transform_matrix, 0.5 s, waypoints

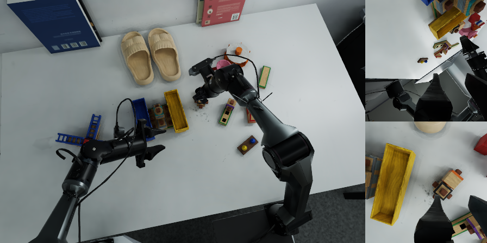R 459 -145 87, 21 14 -97, 37 -93 -5, 49. L 300 42 180, 18 -78 -60, 80 -24 55, 47. Camera 118 13 930, 29 -6 -96, -19 -98 0
right matrix: 0.907 0.368 0.207 0.459 0.345 -0.929 0.136 -0.145 0.242 -0.052 -0.969 0.087; gripper: 0.049
left matrix: 0.571 0.800 0.181 0.300 0.578 -0.236 -0.781 0.042 -0.582 0.551 -0.598 0.180; gripper: 0.047

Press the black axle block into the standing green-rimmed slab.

right matrix: 0.697 0.698 0.165 0.453 0.650 -0.712 0.266 -0.159 0.303 -0.078 -0.950 0.080; gripper: 0.038
left matrix: 0.576 0.797 0.182 0.301 0.577 -0.239 -0.781 0.042 -0.579 0.555 -0.597 0.180
